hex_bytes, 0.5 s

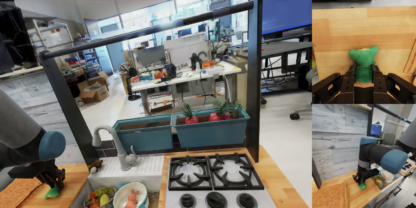R -501 444 438, -3 100 0, -98 -3 17, 24. Camera 625, -8 38 92, 98 21 0

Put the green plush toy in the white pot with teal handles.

80573B6BF800800800FFF
